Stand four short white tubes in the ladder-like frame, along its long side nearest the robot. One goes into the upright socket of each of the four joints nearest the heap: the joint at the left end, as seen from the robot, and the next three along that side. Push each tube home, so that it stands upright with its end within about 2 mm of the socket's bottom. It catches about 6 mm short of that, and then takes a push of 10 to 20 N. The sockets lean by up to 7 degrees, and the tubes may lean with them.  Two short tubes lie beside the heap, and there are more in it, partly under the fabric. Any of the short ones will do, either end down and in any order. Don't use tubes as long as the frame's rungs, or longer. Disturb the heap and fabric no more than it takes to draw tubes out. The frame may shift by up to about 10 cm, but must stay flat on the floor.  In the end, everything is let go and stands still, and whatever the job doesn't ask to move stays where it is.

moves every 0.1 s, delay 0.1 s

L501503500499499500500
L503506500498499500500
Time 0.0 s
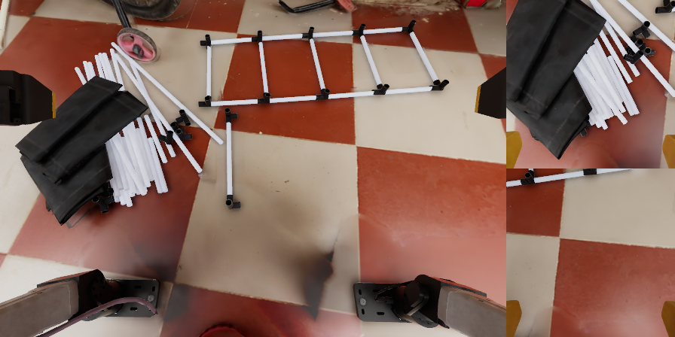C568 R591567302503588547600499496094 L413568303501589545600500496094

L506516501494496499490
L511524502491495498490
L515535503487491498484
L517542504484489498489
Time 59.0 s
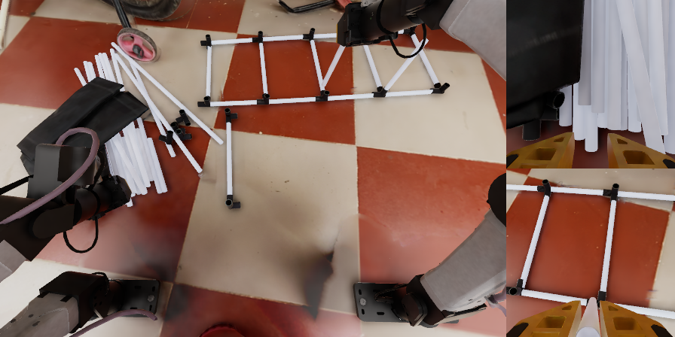C568 R549588367482573566598504521011 L418628289479588543590500544021

R507509504 L498513497497502501500
R504509503 L499507497
R501508502 L499504497
R500504501 L499503498
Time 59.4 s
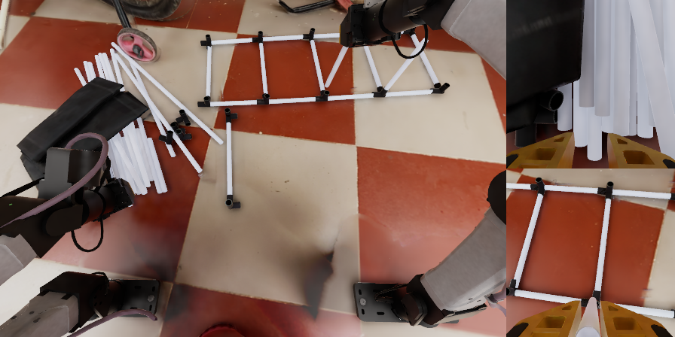C568 R551590368484573566598503520011 L417631289479589541590501544021

L499503498
L499503498
L499503498
L500502499
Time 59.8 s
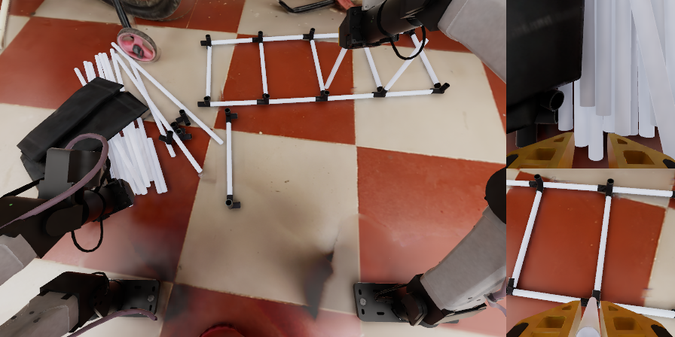C568 R551590368484574565598503520011 L417632288479589541590501544021

hold
hold
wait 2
R501499500 L499503500499499500500
R502499499 L498506501
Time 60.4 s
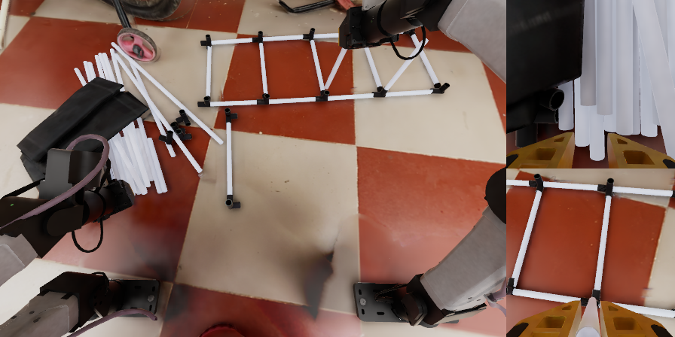C568 R551591368484574565598503520011 L417632288479589540590502543021

R502500498499500500490 L497510501496498500500
R502501497 L496514501495498501500
R501501498 L495510505497499501500
R500502499499500500490 L494504509501499501500
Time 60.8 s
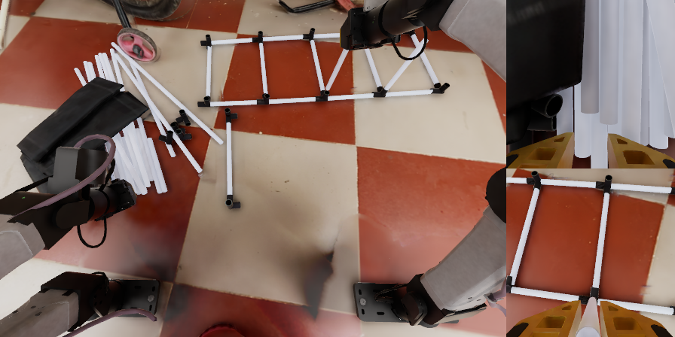C568 R552591367485575565598503520011 L416636289478591536590504544021

L493501511503500501500
L493500512503501502500
L494501509502501502500
L495501507
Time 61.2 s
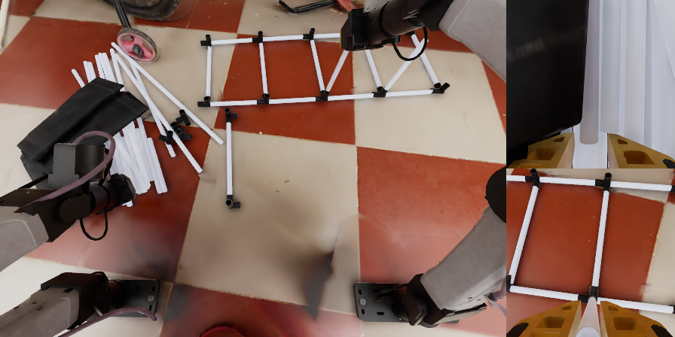C568 R552592367485575564598503520011 L414637293477589540589503545021

L497500504
L498499503
L499498503501500501479
L499498503501500500479
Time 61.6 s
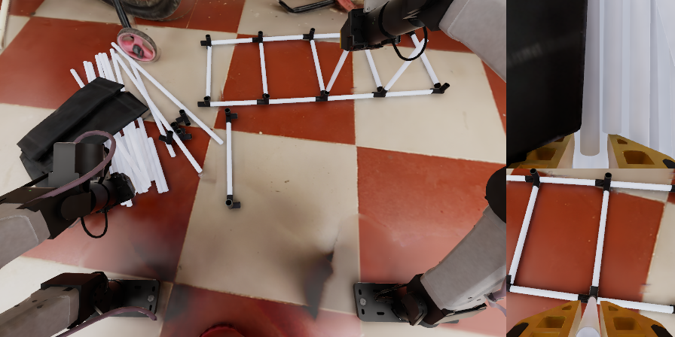C568 R552592367485575564598503520011 L413637294477589540590503544016

L499500500500500500489
L499500500500500500489
L500500500500500500489
L501499497
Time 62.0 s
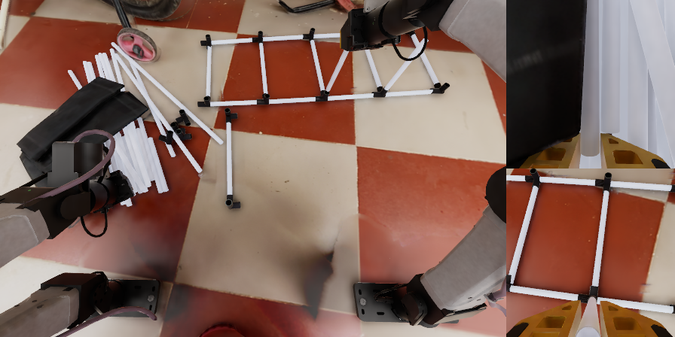C568 R552592367485575564598503520011 L413637294477588541590503544011

L502497494
L504496492499500500490
L505496490
L504497494
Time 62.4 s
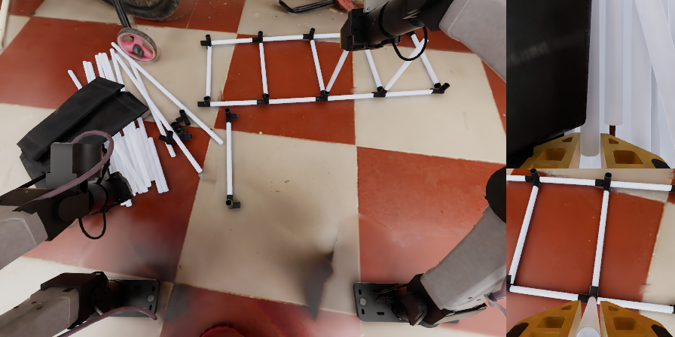C568 R552592367485575564598503520011 L413636293477589540590504544011

L503497497
L502498498
L502498498
L502498499
L501498499
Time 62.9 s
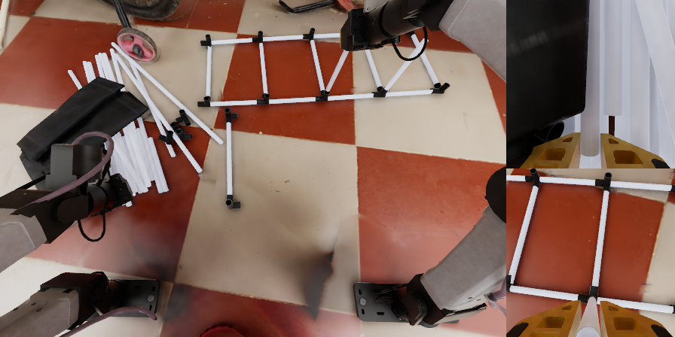C568 R552592367485575564598503520011 L414636292477589539590504543011

L500498499
hold
hold
hold
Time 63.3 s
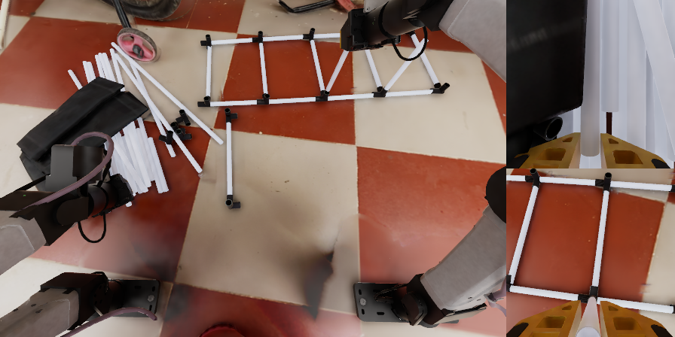C568 R552592367485575564598503520011 L414635292477589540590503544011

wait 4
R500501500
R499502500
R499505500499500499490
R499507501
R500510502498500499490
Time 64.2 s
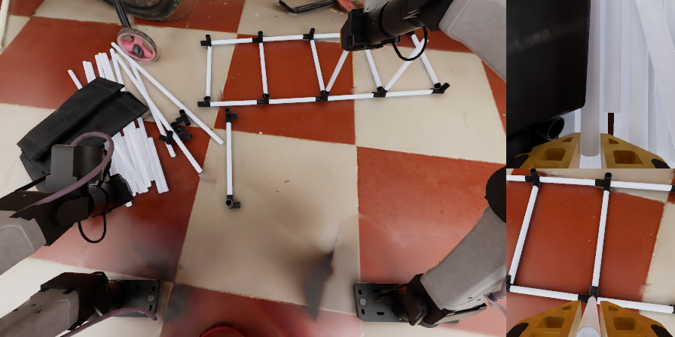C568 R552592367485576564598503520011 L414635292476589540589504545011

R501511502
R501510502498500499490
R501509502
R500510503498500500490
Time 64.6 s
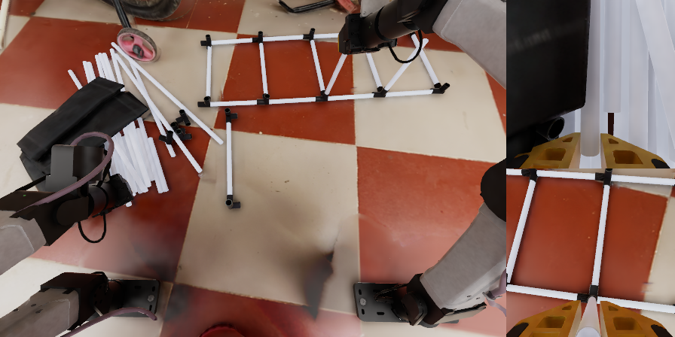C568 R552595367485577562598503520011 L414635292476589540589504545011

R500511503
R500535495491500498490
R501558488484500497490
R503583478476500496490
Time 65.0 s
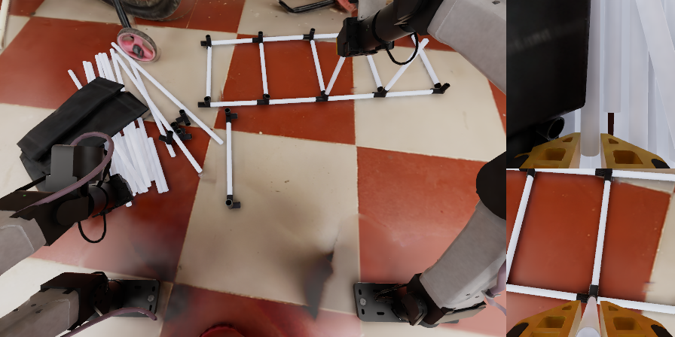C568 R552597368485578561598503520011 L414635292476589540589504545011

R505607468469500495490
R506616460466500494490
R507630453461500493490
R507623453463500494490
R507623453463500494490
R506618456465500494490
R506613459467500494490
R504579473477500496490
R503546487487501498490
R502518495495501499490
R501494502503501501490
R501496501
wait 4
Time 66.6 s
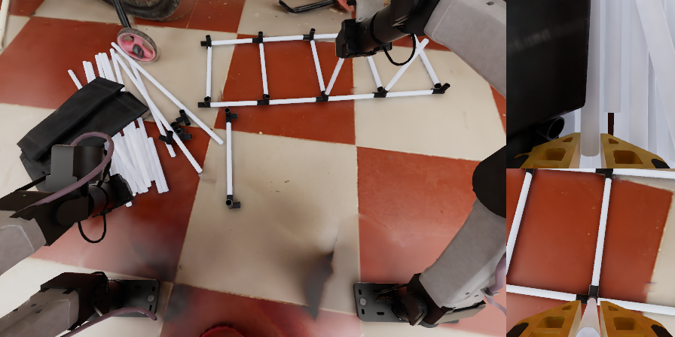C568 R552598368485578560598503520011 L414635292476589540589504545011

R501500498
R501500498
R501500497
R500499497
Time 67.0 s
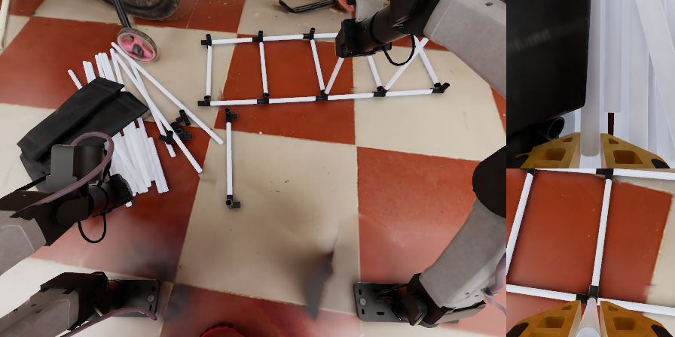C568 R552598369485578561598503520011 L414635292476589540589504545011

R500500497
R500499498
R501499498
R501499498
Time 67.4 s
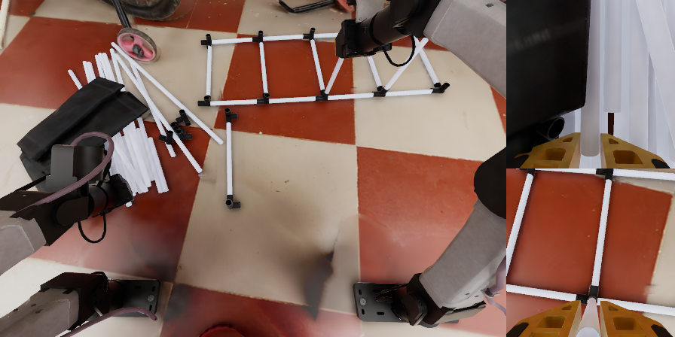C568 R552598369485578561598503520011 L414635292476589540589504545011

R500498499500500500529 L502499496499500499490
R499497499500500500529 L504499493
R499496500500500500520 L509496485498499499490
R499493502 L513494477498499498490
R499490502 L516491470498497498490
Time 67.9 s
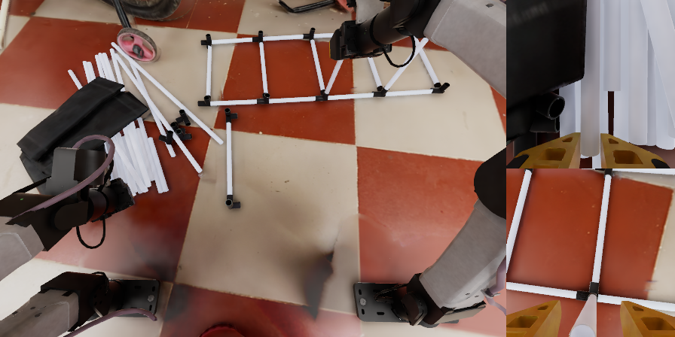C568 R552599368485579560598503519039 L416635289477590537590505543011

R500488503 L518490466497496497490
R500484500504499500500 L520487467496493496490
R501481497504499500500 L522483470494491494490
R503474486504499500500 L525476477494488492490
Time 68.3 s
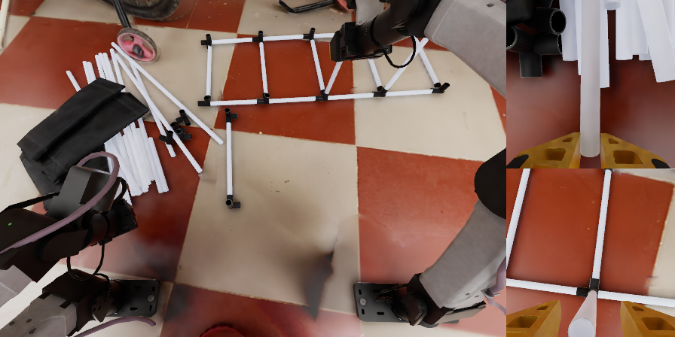C568 R552599367486580559598504519039 L422633275479593530591507541011

R504471476 L529471481494486490490
R493467468499496504500 L534471482494484488490
R482463465496494508500 L537473481494483488490
R462458462493490515500 L538476490499488492490
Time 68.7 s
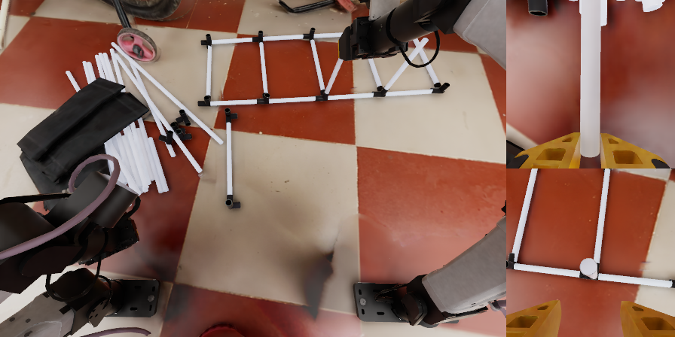C568 R553591357485581557598505519039 L430624263482597517588508546011

R444449462493487522500 L539476500505493496490
R435441463494485525500 L541476512514501499490
R435439463495486526500 L542475521520507502490
R444448470496488524500 L543480534527513500490
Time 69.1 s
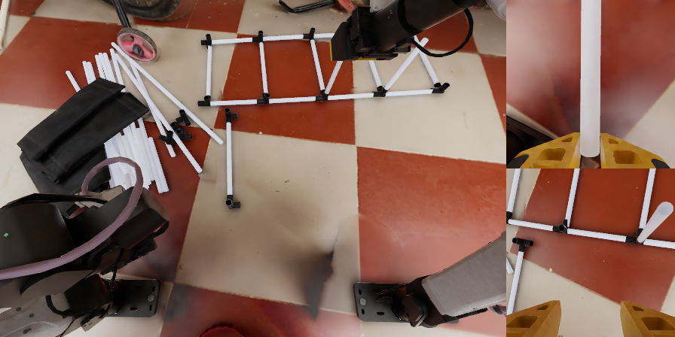C568 R540580342466584542593524526039 L443618261485597520590505543011

R451459475496489521500 L546484544532517497490
R460475484497492516500 L542489548533521497490
R465487492499493512500 L537494547533524500490
R473497498500495507500 L531500545532527504490
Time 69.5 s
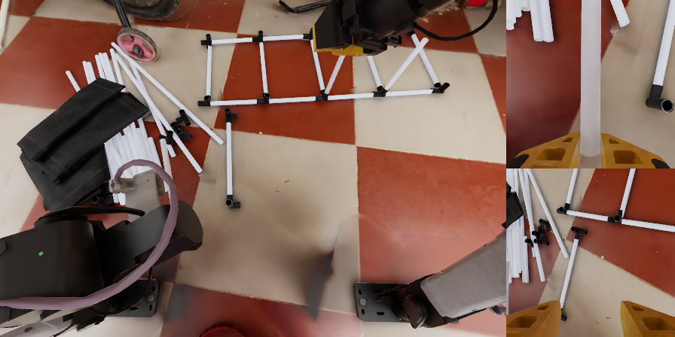C568 R528570334449579534585542531039 L462614275503585552595482525011

R479503502500496505500 L530501542531528507490
R485505502500497503500 L529501541531529509490
R489505501500498502500 L528504541531528510490
R491502501500497502500 L529511539530529513490
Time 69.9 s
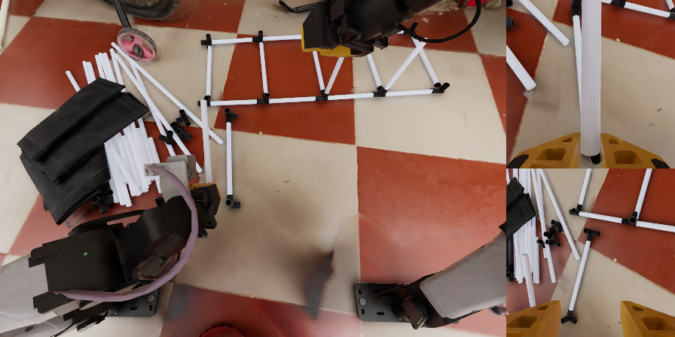C568 R523571334446577533583545532039 L478611290529557577593466489011

R492500501500497502500 L533517535529530514490
R492498501501497502500 L537520532528532514490
R492498501501497501500 L540522530527533513490
R493499501 L540522525524531512490
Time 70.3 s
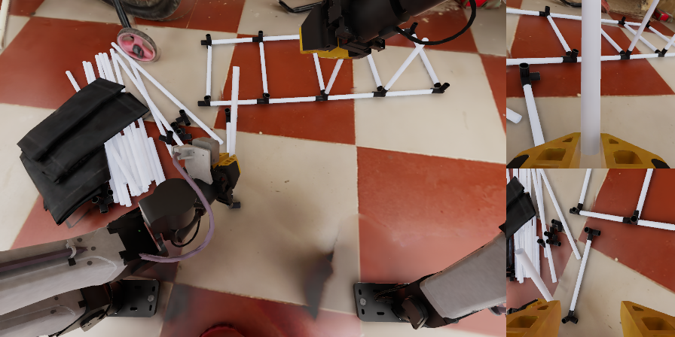C568 R523571334445577532583546531039 L489610305548525584587475457011

R495499502 L542518521523530510490
R497499503 L540506518521527505490
R498499504 L535500517519523502490
R499501503 L526500510514518502490
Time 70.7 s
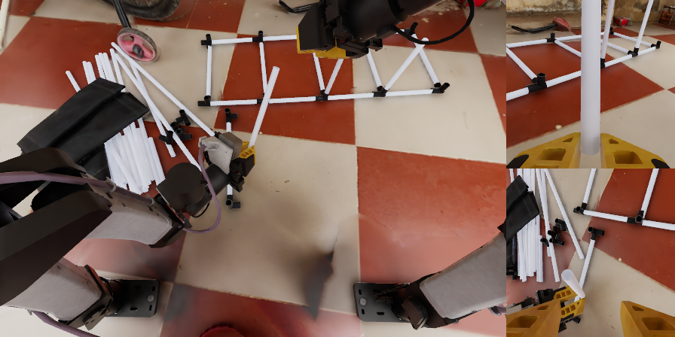C568 R521570334444576532582547533039 L499616313567511574575491434011

R499503502 L520501506510514502490
R500502501 L512499503507510502490
L508498503505506501490
L505498504504504500490
